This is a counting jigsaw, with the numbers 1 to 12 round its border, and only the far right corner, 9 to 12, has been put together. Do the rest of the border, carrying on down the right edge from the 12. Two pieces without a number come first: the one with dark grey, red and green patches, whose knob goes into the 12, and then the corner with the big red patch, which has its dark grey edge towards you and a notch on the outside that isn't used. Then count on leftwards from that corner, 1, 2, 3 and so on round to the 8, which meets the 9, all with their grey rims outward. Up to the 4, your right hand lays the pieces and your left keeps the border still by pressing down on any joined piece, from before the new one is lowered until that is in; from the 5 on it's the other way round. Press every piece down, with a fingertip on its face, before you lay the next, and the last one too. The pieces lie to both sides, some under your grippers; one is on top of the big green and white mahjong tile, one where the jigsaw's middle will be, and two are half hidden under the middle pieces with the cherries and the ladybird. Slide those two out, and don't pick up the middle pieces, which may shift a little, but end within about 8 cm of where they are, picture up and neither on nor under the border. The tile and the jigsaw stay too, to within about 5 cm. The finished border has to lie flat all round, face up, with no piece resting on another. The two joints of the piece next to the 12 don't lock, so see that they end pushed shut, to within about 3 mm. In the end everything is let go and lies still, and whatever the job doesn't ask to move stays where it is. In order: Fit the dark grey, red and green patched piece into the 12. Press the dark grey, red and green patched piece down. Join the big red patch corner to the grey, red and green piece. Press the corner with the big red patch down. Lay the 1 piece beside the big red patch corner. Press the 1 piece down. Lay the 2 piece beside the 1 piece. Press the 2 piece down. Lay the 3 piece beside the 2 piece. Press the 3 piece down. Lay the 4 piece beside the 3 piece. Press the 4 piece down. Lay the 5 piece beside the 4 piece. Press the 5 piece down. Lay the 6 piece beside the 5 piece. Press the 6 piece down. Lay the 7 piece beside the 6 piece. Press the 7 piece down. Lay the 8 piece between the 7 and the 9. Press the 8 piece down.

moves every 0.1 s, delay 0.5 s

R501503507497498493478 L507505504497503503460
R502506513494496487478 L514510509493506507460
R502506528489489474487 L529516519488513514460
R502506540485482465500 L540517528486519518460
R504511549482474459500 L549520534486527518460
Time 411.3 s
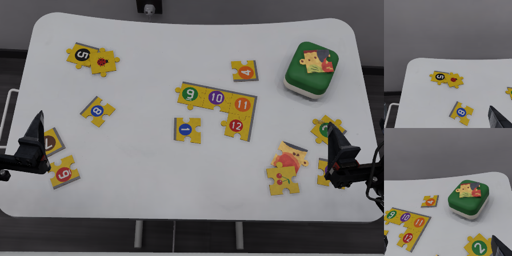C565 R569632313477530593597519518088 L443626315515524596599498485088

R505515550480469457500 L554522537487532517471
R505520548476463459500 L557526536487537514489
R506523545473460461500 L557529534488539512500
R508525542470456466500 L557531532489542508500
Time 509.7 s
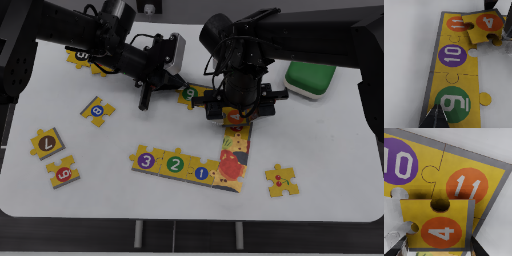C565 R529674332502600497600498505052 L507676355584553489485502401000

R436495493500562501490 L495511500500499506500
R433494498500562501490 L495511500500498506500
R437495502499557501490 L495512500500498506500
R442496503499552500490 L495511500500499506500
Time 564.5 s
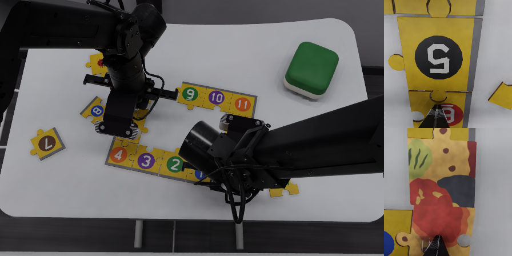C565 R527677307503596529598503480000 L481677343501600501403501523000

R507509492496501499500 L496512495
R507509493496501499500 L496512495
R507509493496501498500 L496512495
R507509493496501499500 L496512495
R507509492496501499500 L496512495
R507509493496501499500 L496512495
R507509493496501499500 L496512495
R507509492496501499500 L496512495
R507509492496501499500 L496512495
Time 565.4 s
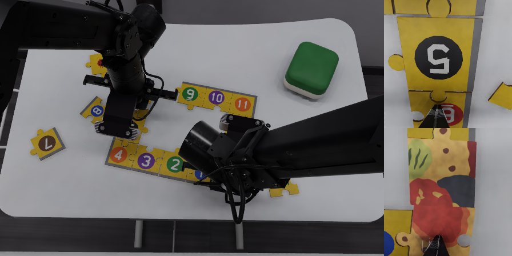C565 R527677307503596529598503480000 L481677343502600502403501523000

R507509493496501499500 L498505498
R507509493496501499500 L499499501
R507509493496501499500 L499492500
R507509493496501499500 L499486500
R507509492496501499500 L496484498499492501540
R507509493496501499500 L495482498500484500540
R507509493496501499500 L490484495500468499540
R507509493496501499500 L485487492500456499534
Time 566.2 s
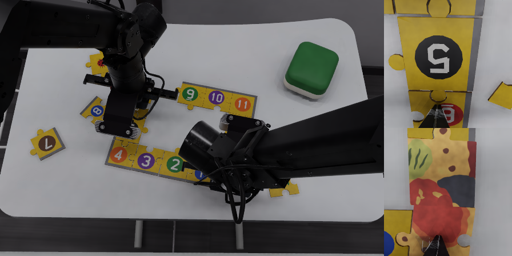C565 R527677307503596529598503480000 L481677343501600501403501523000

R507509493496501499500 L481490490500445499522
R507509492496501499500 L482492491501440499510
R507509493496501499500 L482493491501438499500
R507509493496501499500 L482493491501438499500
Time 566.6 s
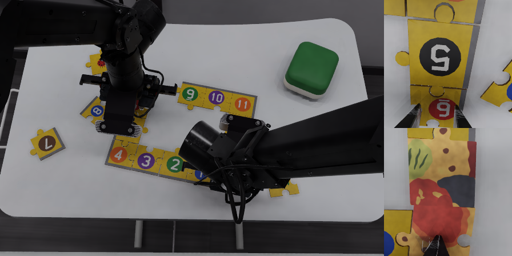C565 R527677307503596529598503480000 L480674341500600499401500510035

R507509493496501499500 L482493491501438498500
R507509493496501499500 L482494491501438498500
R507509492496501499500 L482494491501438498500
R507509493496501499500 L483494491501438498500
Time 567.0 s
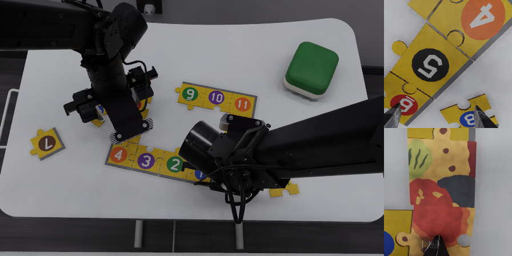C565 R527677307503596529598503480000 L473672337499600499415499448063

R507509493496501499500 L483494491501437498500
R507509493496501499500 L484494491501437498500
R507509492496501498500 L484494491501438498500
R507509492496501499500 L484495491501438498500
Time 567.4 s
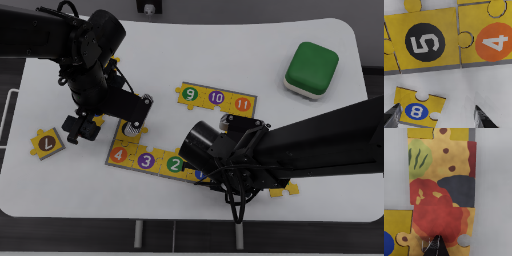C565 R527677307503596529598503480000 L465672333499600499474499403063

R508509493496501499500 L483495491501438498500
R507509493496501499500 L483495491501438498500
R507509493496501498500 L483495492501438498500
R507509492496501498500 L483495492501438499500
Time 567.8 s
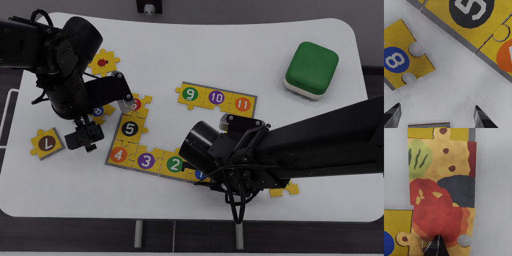C565 R527677307503596529598503480000 L457672328499600499548500412063

R507509492496501499500 L484495492501443499500
R508509493496501499500 L485496493501447499500
R508509493496501499500 L490496496501461499500
R507509492496501499500 L494496499501474499500
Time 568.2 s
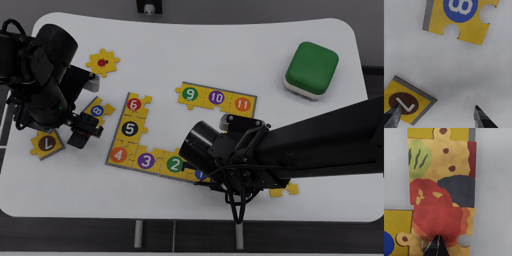C565 R527677307503596529598503480000 L449671323499600499595500470063

R507509492496501499500 L498496501502487499500
R507509493496501499500 L501496501501495499500
R507509493496501499500 L501496502
R507509492496501499500 L501496502
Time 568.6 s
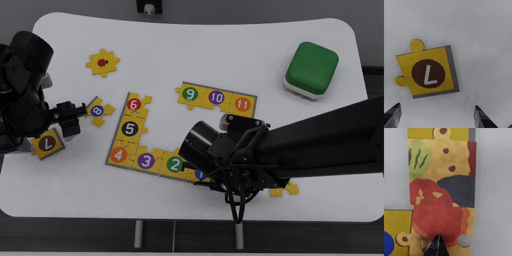C565 R527677307503596529598503480000 L442671319499600499593501536063

R507509492496501499500 L501496502
R507509493496501499500 L501496502
R507509493496501499500 L501497502
R507509492496501498500 L500498501
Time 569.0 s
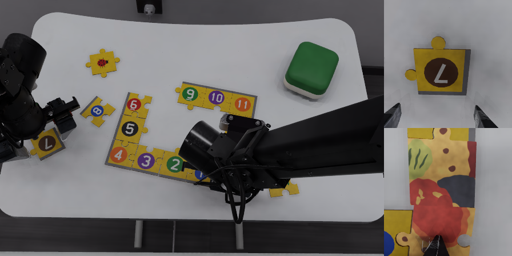C565 R527677307503596529598503480000 L441671319500600499586501551063

R507509492496501499500
R508509493496501499500
R508509493496501499500
R507509492496501498500
R507509492496501498500
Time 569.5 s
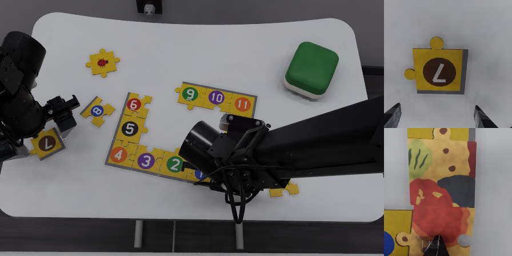C565 R527677307503596529598503480000 L442670319500600500586500551063

R507509493496501499500 L500507501
R508509493496501499500 L500512501
R507509493496501499500 L500515500501499500500
R507509492496501499500 L500511499
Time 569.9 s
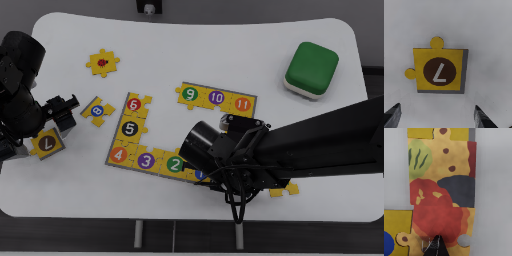C565 R527677307503596529598503480000 L442670319500600500586500551063

R507509493496501499500 L500509500
R507509493496501499500 L500509500
R507509493496501499500 L500510499
R507509492496501499500 L500509499
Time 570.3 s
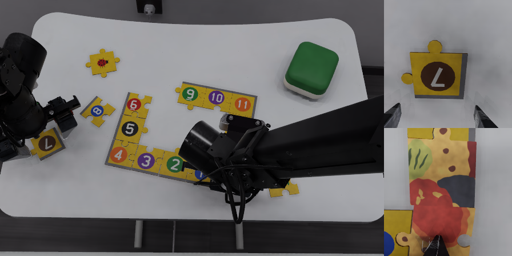C565 R527677307503596529598503480000 L442672320500600500586500551063

R507509492496501499500 L500509499
R507509492496501499500 L500508499
R507509493496501499500 L500506498
R507509493496501499500 L500504499
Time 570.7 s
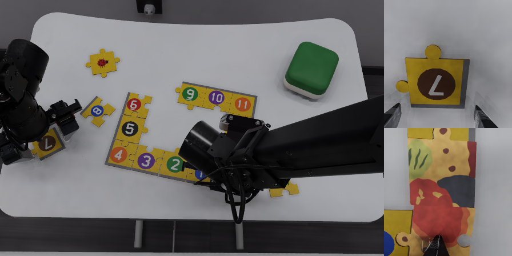C565 R527677307503596529598503480000 L442675320500600501586499552063

R507509492496501498500 L500503499
R507509492496501498500 L500503498
R508509493496501499500 L500503498499500500478
R508509493496501499500 L500503499499500500478
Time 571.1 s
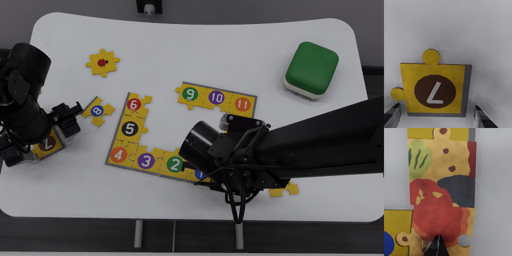C565 R527677307503596529598503480000 L442677320500600501586499552063

R507509492496501499500 L501503500500500500486
R507509492496501499500 L501502499500500500492
R507509492496501499500 L500502499500500500492
R507509492496501498500 L500502499500500500492
R507509493496501498500 L501503499
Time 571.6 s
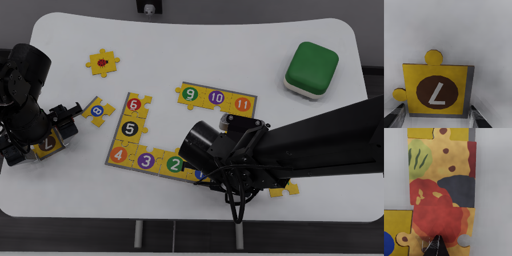C565 R527677307503596529598503480000 L441678320500600501585500552053

R508509493496501498500 L500503499
R508509493496501499500 L500502499
R507509493496501499500 L500502500
R507509492496501499500 L500502499
R507509492496501499500 L500502499
R507509492496501499500 L500503499
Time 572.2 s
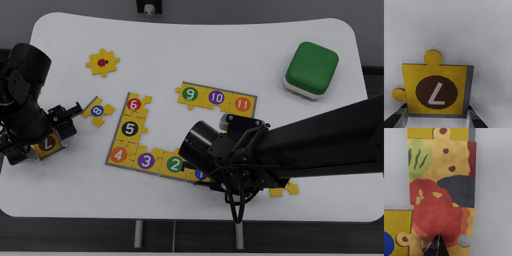C565 R527677307503596529598502480000 L441678320500600500585500552050

R507509492496501499500 L500503499
R507509492496501499500 L500502500
R507509492496501499500 L500502499
R507509493496501499500 L500503499
R507509493496501499500 L500503499
R507509492496501499500 L500502499
R507509492496501499500 L500495499
R507509492496501499500 L500487499
R507509493496501498500 L503481502500507500490
R507509493496501499500 L505480505500515500490
R507509493496501499500 L511485510499532500490
R507509492496501499500 L516488514499545501490
R507509492496501499500 L520493518500555501490
R507509492496501499500 L520497518500560502490
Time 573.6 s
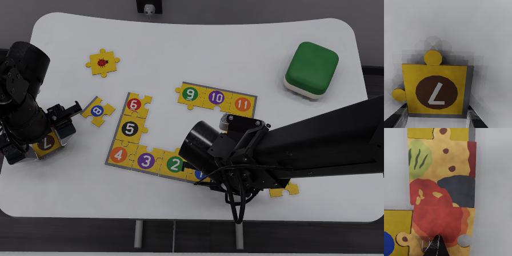C565 R527677307503596529598503480000 L441676319500600501585500552050

R507509492496501499500 L520499519500562502490
R507509493496501499500 L520499519500562502490
R507509493496501499500 L519499520500562502490
R507509492496501499500 L519499520500563502490
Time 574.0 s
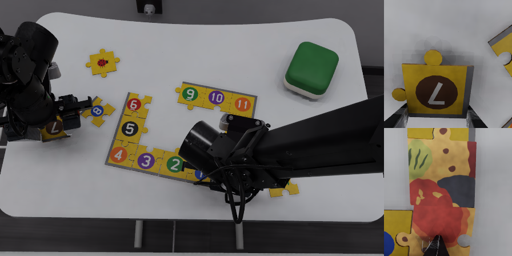C565 R527677307503596529598503480000 L445670324500600501597499523050

R507509492496501499500 L519499520500563502490
R507509492496501499500 L520499519500563503490
R507509492496501499500 L520499519500563503490
R507509492496501498500 L520499519500563502490
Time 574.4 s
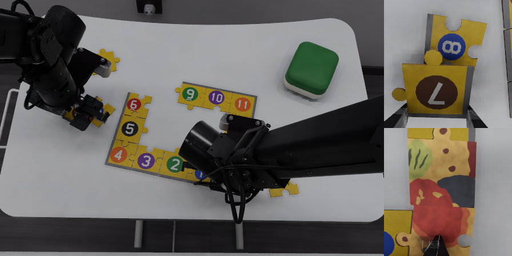C565 R527677307503596529598503480000 L454670333501600502583500444050

R507509493496501498500 L519499519500563502490
R508509493496501499500 L520499519500563502490
R508509493496501499500 L521499519500563502490
R507509492496501499500 L520499519500563502490
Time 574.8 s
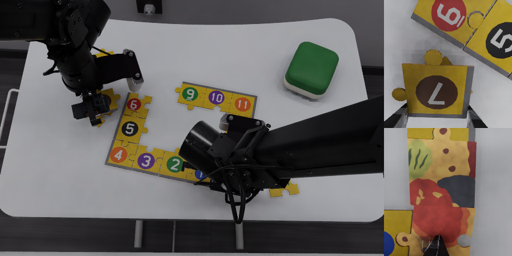C565 R527677307503596529598503480000 L462670342501600501521501402050

R507509492496501499500 L519500519500563503490
R507509492496501498500 L520501518500563503490
R507509492496501498500 L519502516500559503490
R508509493496501499500 L516503514500554502490
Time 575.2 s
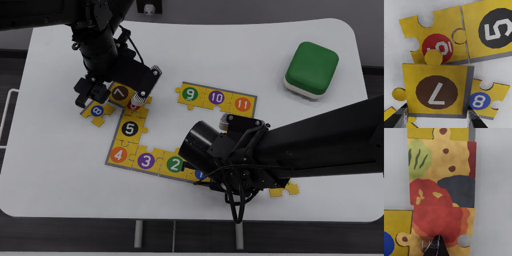C565 R527677307503596529598503480000 L471670350501600502447502415050

R508509493496501499500 L510504509499539502490
R507509492496501499500 L506505505499527502490
R507509492496501499500 L505505499499514501490
R507509492496501498500 L506505497499507501490
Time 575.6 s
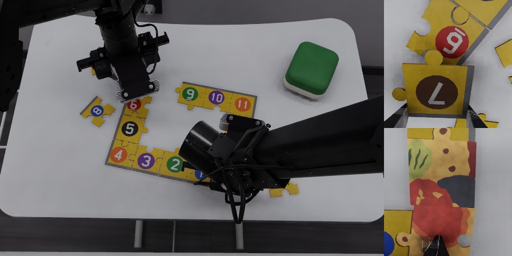C565 R527677307503596529598503480000 L478671358501600502406501466050

R507509492496501498500 L505503497
R508509493496501499500 L504503497
R508509493496501499500 L501501499
R507509492496501499500 L500502499
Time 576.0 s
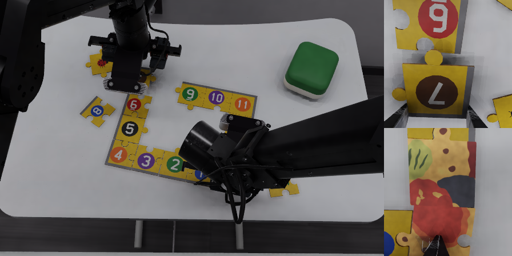C565 R527677307503596529598503480000 L483673362501600501402500518050

R507509492496501499500
R507509492496501498500
R507509492496501498500
R508509493496501499500
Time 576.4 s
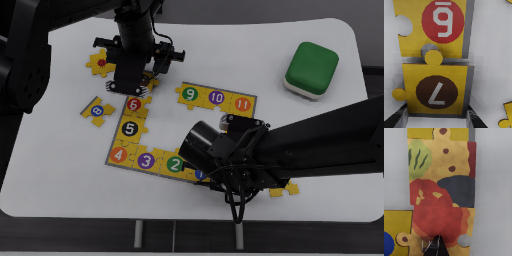C565 R527677307503596529598503480000 L484675362500600501402500521050

R508509493496501499500
R507509492496501499500
R507509492496501498500
R507509492496501498500
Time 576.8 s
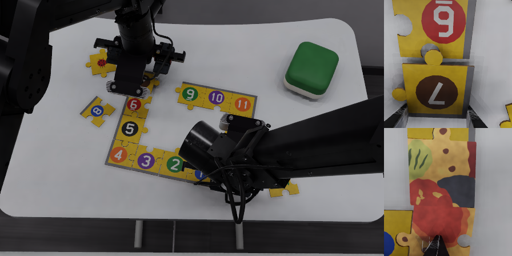C565 R527677307503596529598503480000 L484676362500600501402500521050

R508509493496501499500
R508509493496501499500
R507509492496501499500
R507509492496501499500
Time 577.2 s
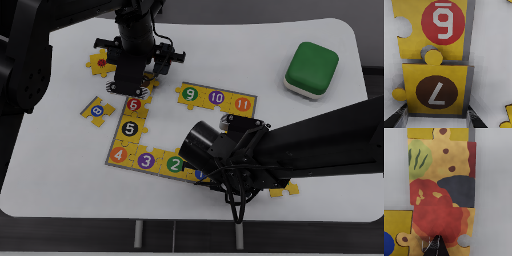C565 R527677307503596529598503480000 L484676362500600501402500522050

R507509492496501498500
R507509492496501498500 L501500500
R508509493496501498500 L501501500
R508509493496501499500 L501501500
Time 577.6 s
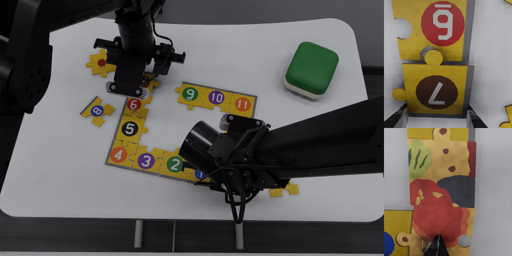C565 R527677307503596529598503480000 L484676361500600501402500522050

R508509493496501499500 L501501500
R507509492496501499500 L502502500
R507509492496501499500 L502502501
R507509492496501499500 L501502501
R507509492496501499500
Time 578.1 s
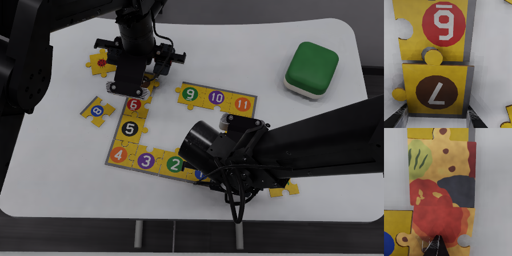C565 R527677307503596529598503480000 L485676361500600501402500522050

R507509492496501499500 L501501502
R507509492496501498500 L501501502
R507509492496501498500 L501502501
R508509493496501499500 L501502501
R508509493496501499500 L500503501
R507509492496501499500 L500504500
R507509492496501499500 L500503500
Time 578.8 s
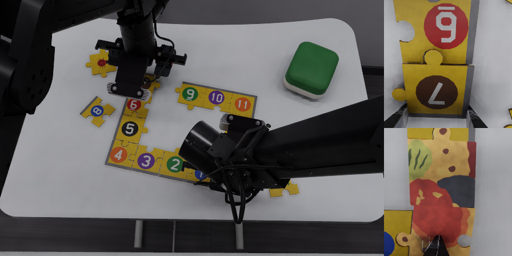C565 R527677307503596529598503480000 L485676361500600500403500522050

R507509492496501498500 L500502500
R507509492496501498500
R508509493496501498500
R508509493496501499500
